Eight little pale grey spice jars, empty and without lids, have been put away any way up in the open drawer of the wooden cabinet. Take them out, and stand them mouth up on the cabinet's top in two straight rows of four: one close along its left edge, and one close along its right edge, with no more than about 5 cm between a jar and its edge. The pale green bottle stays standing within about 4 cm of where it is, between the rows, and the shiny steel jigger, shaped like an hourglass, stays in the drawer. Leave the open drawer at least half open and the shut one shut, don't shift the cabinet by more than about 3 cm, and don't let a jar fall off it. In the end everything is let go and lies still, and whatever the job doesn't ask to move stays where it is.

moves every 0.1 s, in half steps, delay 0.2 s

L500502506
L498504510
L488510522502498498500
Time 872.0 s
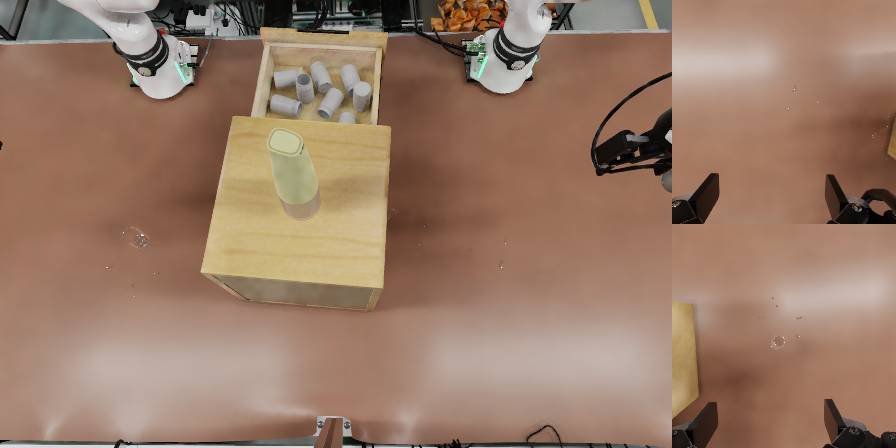C571 R353637330503600494400503509089e357592449 L613649327499600504400499501089e619594440

L480512532
L456512546500496494500
L436512556498496494500
L422508560496496492500
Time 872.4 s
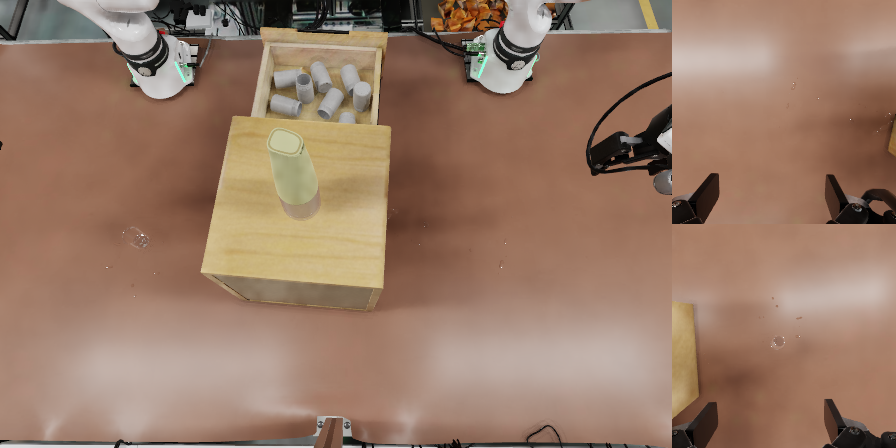C571 R353637330503600494400503509089e357592449 L612650328499600506400499501089e619594440

L418506562494498490500
L426504556494498490500
L430506552494498490500
L432508550494498490500
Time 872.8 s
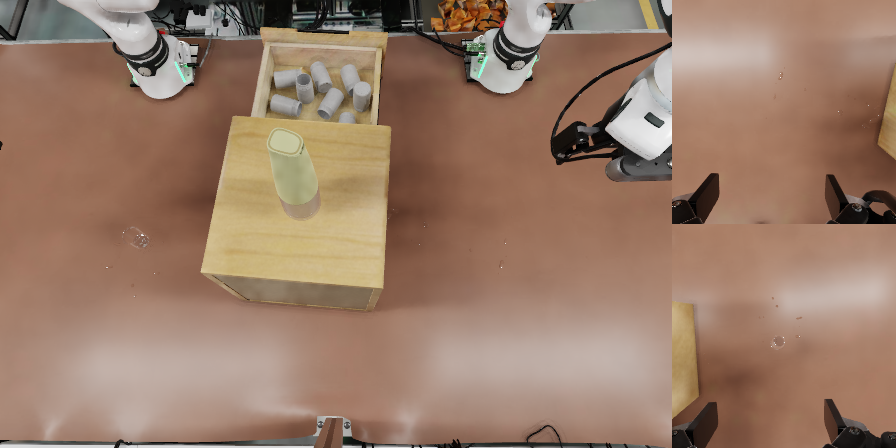C571 R353637330503600494400503509089e357592449 L599653335501600507400501500089e617593446

L430508548492500488500
L452504536492500490500
L452504538492500490500
L448504540492498490500
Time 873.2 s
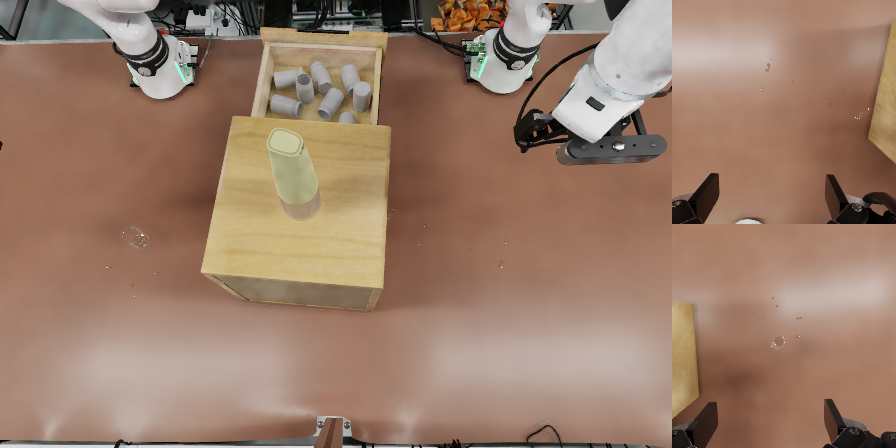C571 R353637330503600494400503509089e357592449 L586655341503600506400503500089e615592450

L438508544492498490500
L452504536492498492500
L450506536492500492494
L448508538492500490494
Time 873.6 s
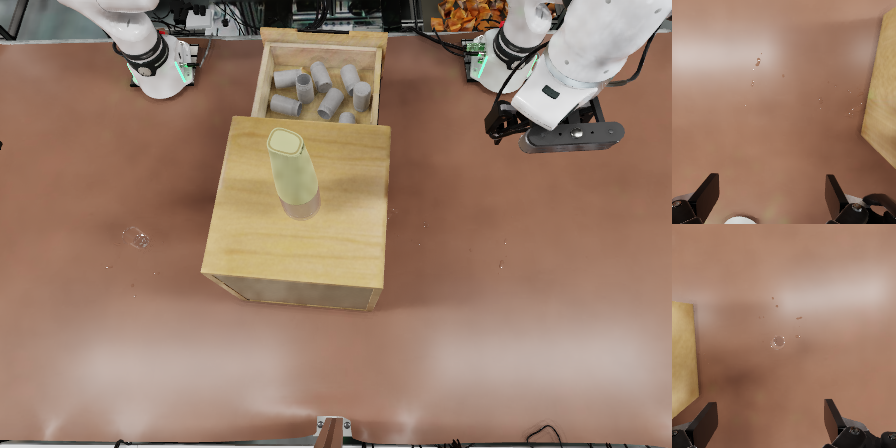C571 R353637330503600494400503509089e357592449 L577656346506600505400506500089e614591453

L438510542490500490494
L452506534490498490500
L450508536490500492494
L448510536490498492494
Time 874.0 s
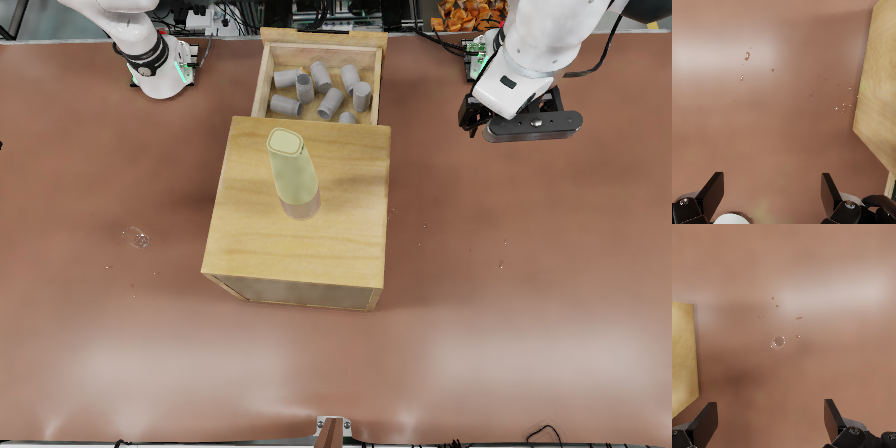C571 R353637330503600494400503509089e357592449 L566658352508600504400508500083e613591454

L440512540490500492494
L454510532490500492500
L450512532490500492494
L446514530490498492494
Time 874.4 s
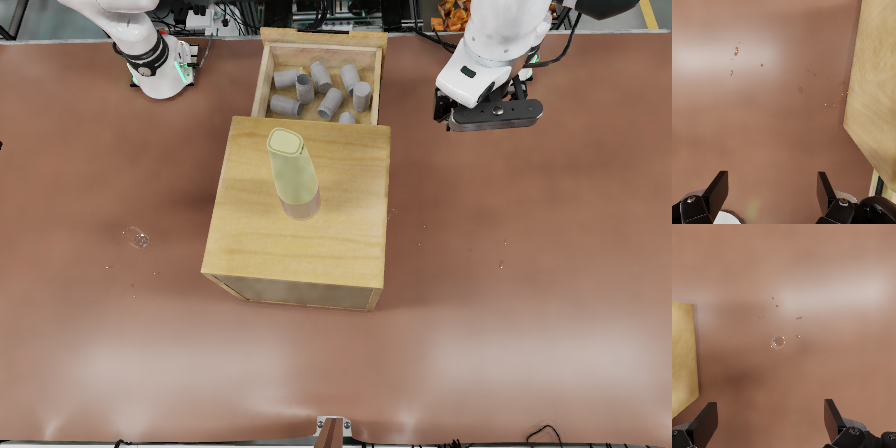C571 R353637330503600494400503509089e357592449 L557661357511599502401511501077e611591455

L436518534490498492494
L448516524490500494500
L442520522490500494494
L438526520490500494494
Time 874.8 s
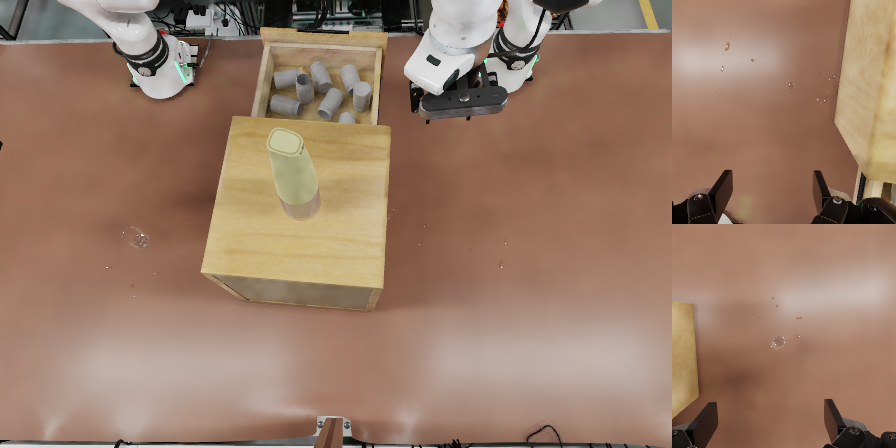C571 R353637330503600494400503509089e357592449 L547663363513599500401513500070e610591456

L428530524490500494494
L440526518492500494500
L436526520492500494494
L434528518492500496494
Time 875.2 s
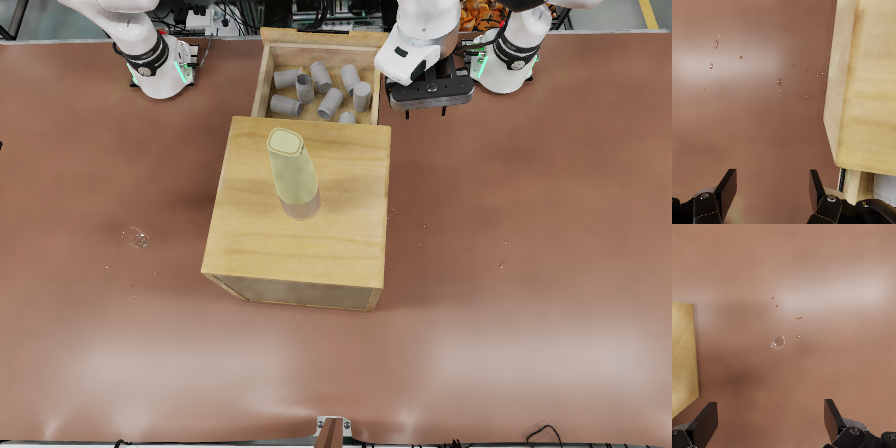C571 R353637330503600494400503509089e357592449 L538666368515599497401515501064e608592455

L422528520490500496495
L434522514492500496500
L430522516492500496494
L426524514490500498494
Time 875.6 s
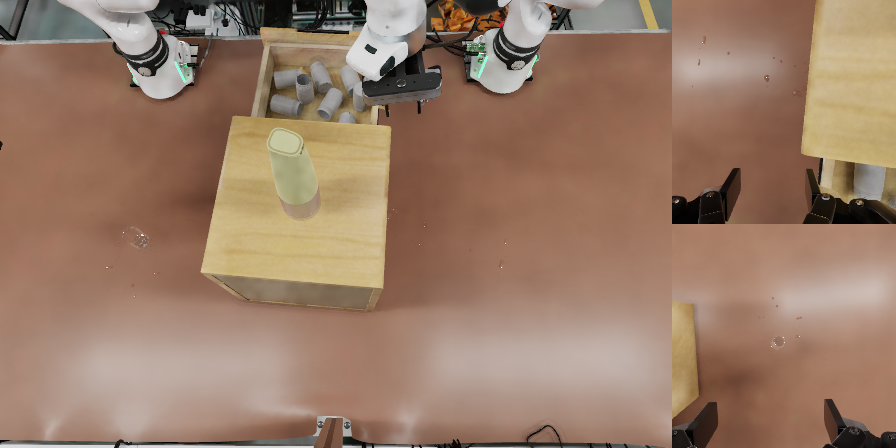C571 R353637330503600494400503509089e357592449 L528671372516599495401516501058e606592453

L416526516490500498494
L430522512492500498500
L426522516492500498500
L424520518490500500500
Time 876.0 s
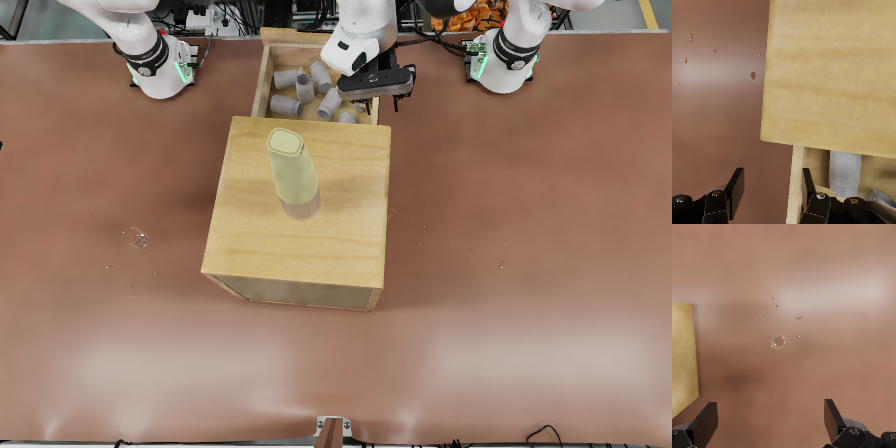C571 R353637330503600494400503509089e357592449 L520675376517598492401517501052e603593451

L420520520490500500500
L424518524490502500500
L432514520490502500500
L444510514492500500500
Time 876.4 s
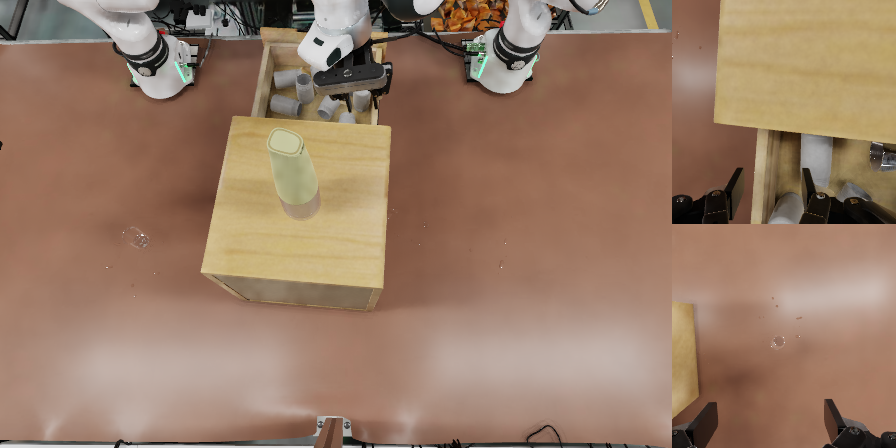C571 R353637330503600494400503509089e357592449 L509680381517598489402517501052e598595447

L454506508492500500500
L462502504492500500500
L466500502492500500500
L470500504492500500500
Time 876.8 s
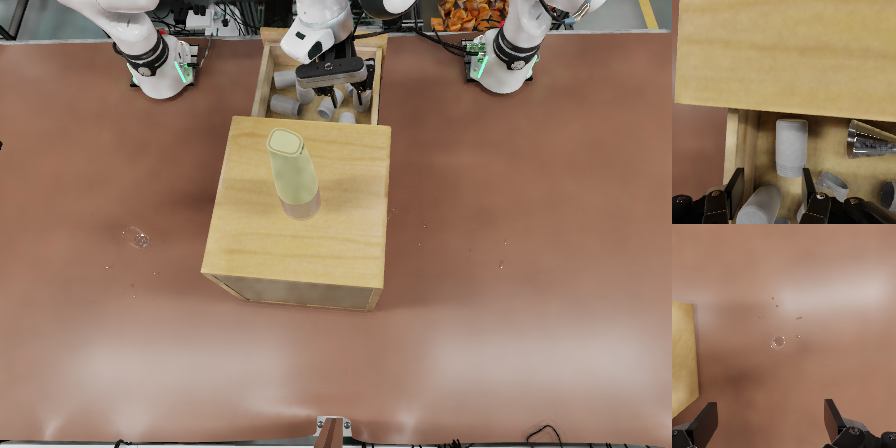C571 R353637330503600494400503509089e357592449 L502682385517598487402518502052e595597445

L472500504494500500500
L474500502494500500500
L476498502494500500500
L476496502492500500500
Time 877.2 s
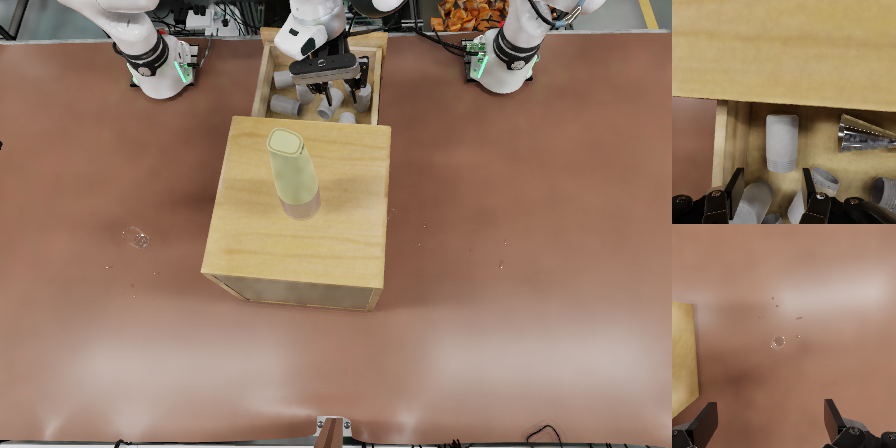C571 R353637330503600494400503509089e357592449 L499683387517597486402518502052e594597444

L478494500492500500500
L482494496494500500500
L484494494
L488494492
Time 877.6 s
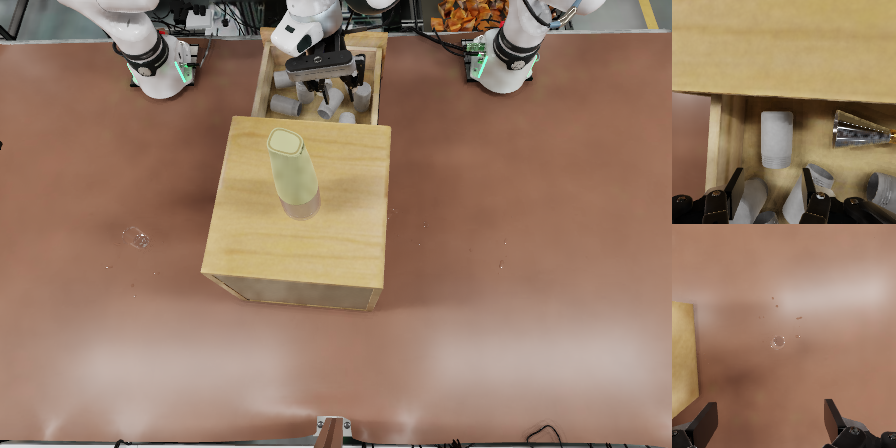C571 R353637330503600494400503509089e357592449 L498683388517597484402518502052e593598444

L488496492
L488496492
L488496492
L488496492
L488494492
L488494492
L490496494
L492496496
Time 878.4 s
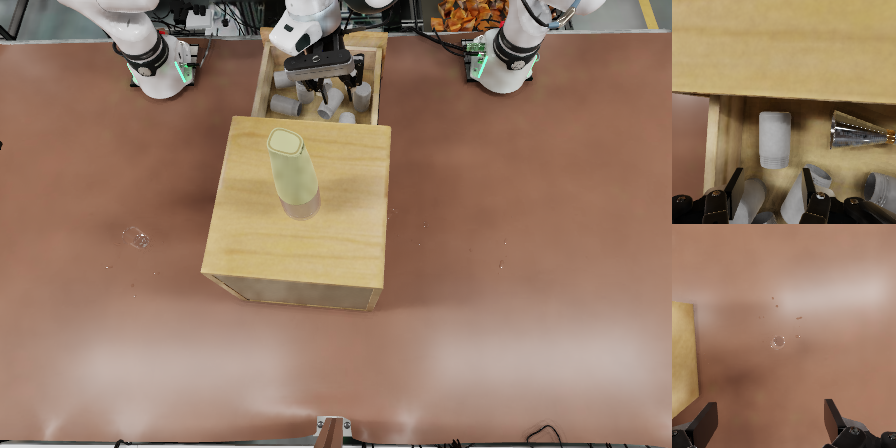C571 R353637330503600494400503509089e357592449 L497683388517597484402518503052e593598444

L494498496
L494496496
L494496496
L494496496
L494496496
L494496496
L494498498
hold
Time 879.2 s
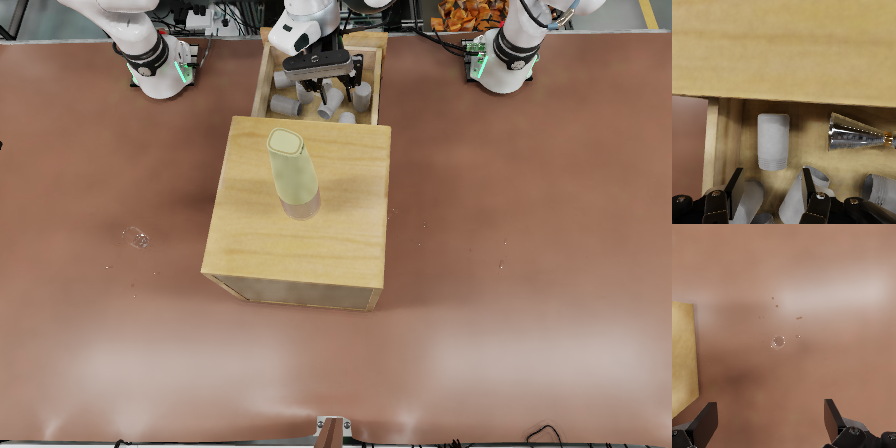C571 R353637330503600494400503509089e357592449 L496683388517597483402517502052e593598444

hold
hold
L504498500
L506498500
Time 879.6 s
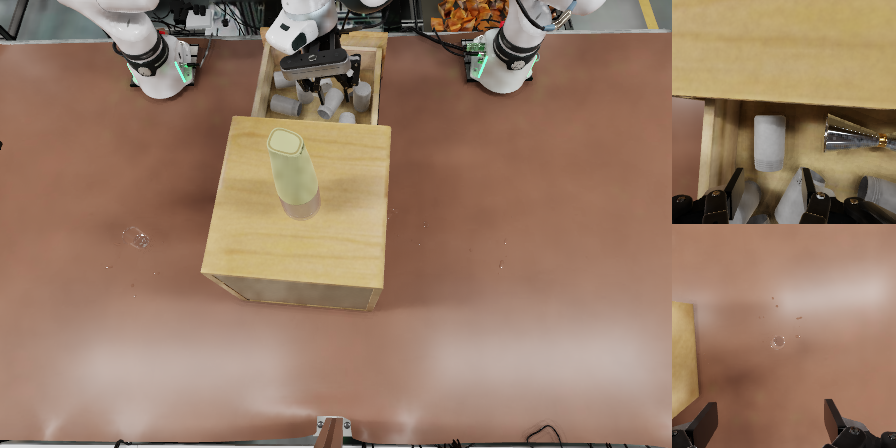C571 R353637330503600494400503509089e357592449 L495683387517597482402517502052e592598443

L504498502
L504498502
hold
L506504502
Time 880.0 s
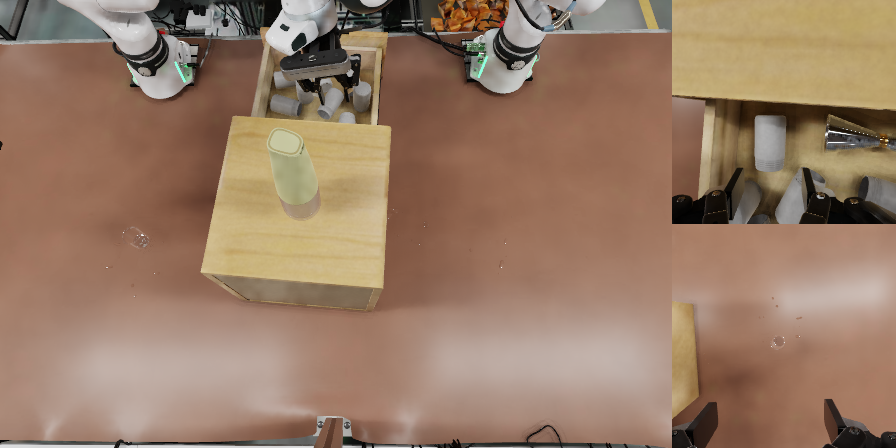C571 R353637330503600494400503509089e357592449 L495683387517597482402518502052e592598443

L508508504
L516522504
L522536504500502498500
L532554500500500496500
L536566494
L534570486
L530570480
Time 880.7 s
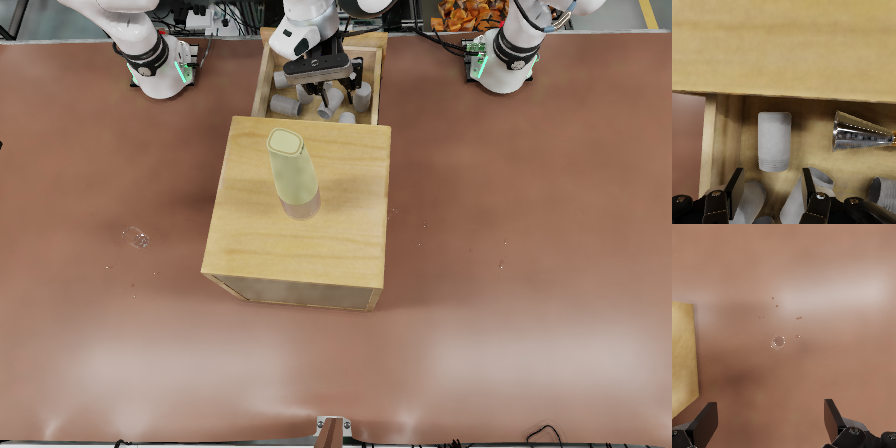C571 R353637330503600494400503509089e357592449 L497686388519597483402520502052e592598443

L524562476498500506500
L520554476498498506500
L518546478498498506500
L516540482
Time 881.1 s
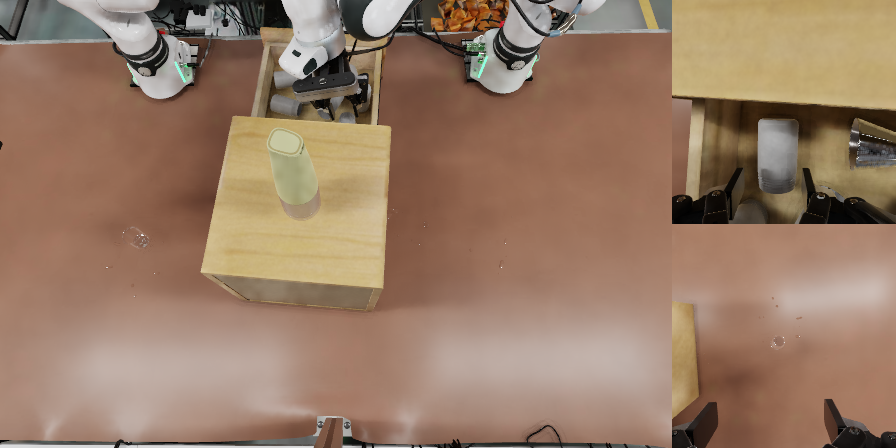C571 R353637330503600494400503509089e357592449 L501696386520597483402521502052e592599442

L514536486
L512534488
L512530488
L510528488
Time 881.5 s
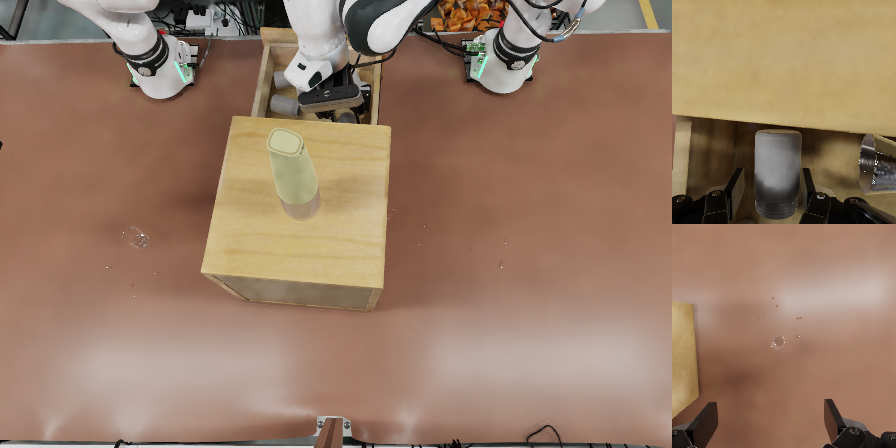C571 R353637330503600494400503509089e357592449 L502701384519597483402520501052e592599441

L510524488498500506500
L510520488496500506500
L510516490496500506500
L510514492
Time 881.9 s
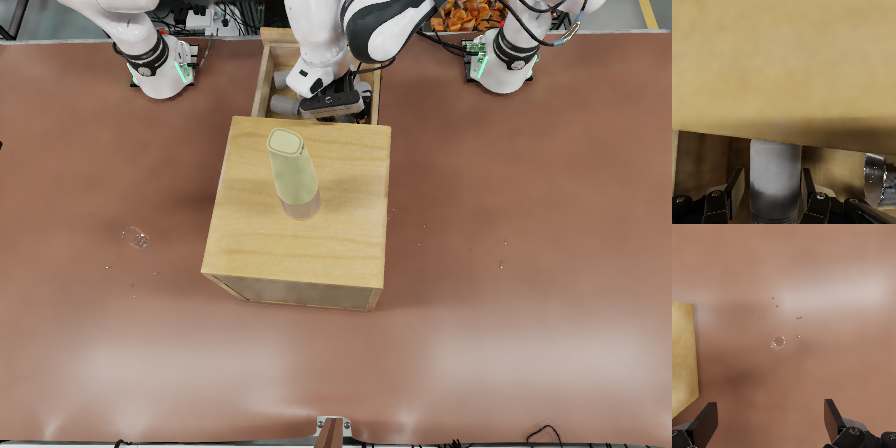C571 R353637330503600494400503509089e357592449 L503705383519597483402520501052e592600440

L510512492
L510512492
L510512492
L510512492
L510512492498500504460
L510512494498500504460
L510512496498500504460
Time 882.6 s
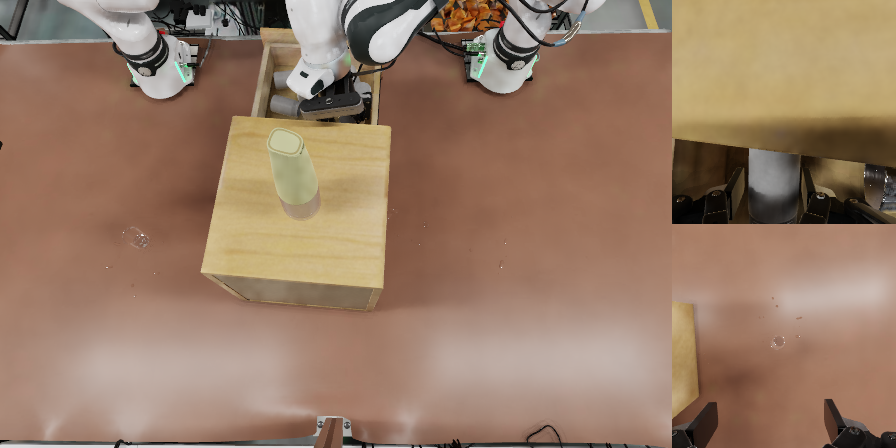C571 R353637330503600494400503509089e357592449 L502705382519597482402519501052e592600439

L516512498500498502460
L516512498500498502460
L516512498500500502460
L516512498
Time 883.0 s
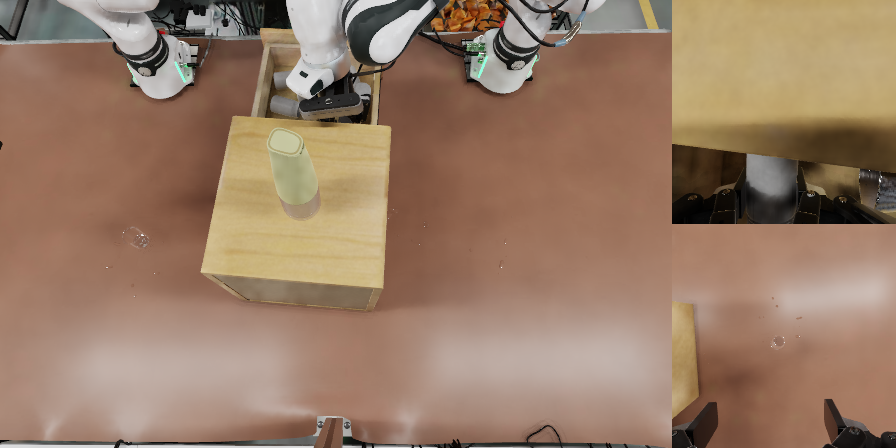C571 R353637330503600494400503509089e357592449 L502705382517597482402518501041e592600439

L516512498
L516512498
L516512498
R502502504 L514504500
R504506508502502500500 L512496502
R512510514504502498500 L510478504498500502490
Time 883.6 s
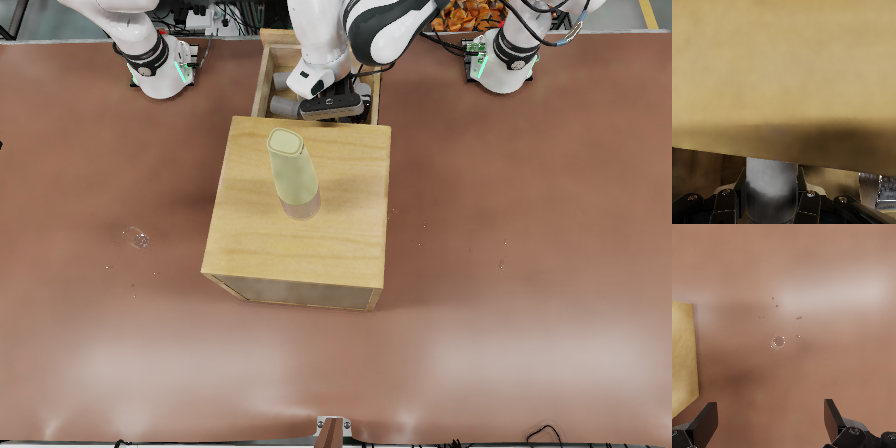C571 R353637330503600494400503509089e357592449 L502705381516597482401517501041e592600440

R522514522506504498500 L506462506
R538520532508506498500 L500442512502496506490
R552524540510508496500 L494426518506494508490
R570528552512510496500 L494410528514488510490
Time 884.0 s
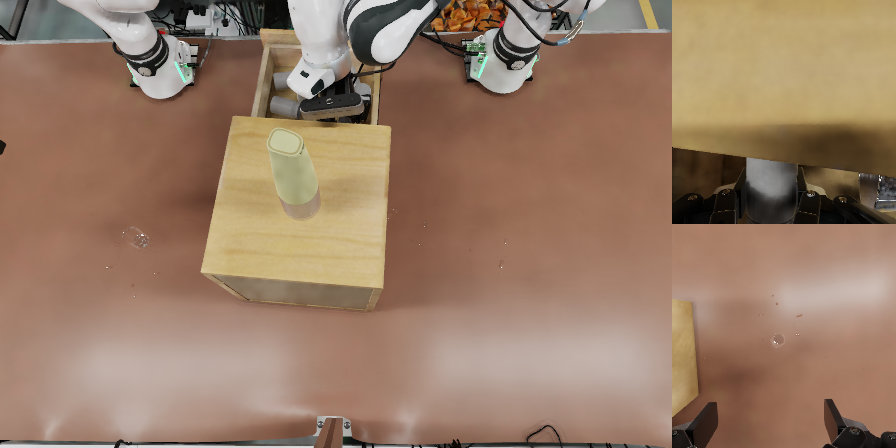C571 R354639331503600496400503509089e357592449 L501704381516597481401517501041e592599440

R580530560512510496500 L496402536522484512490
R564518552508508496500 L500424530520488510490
R566518554508508496500 L502426532522488510490
R570520558510508496500 L504428540526488512490
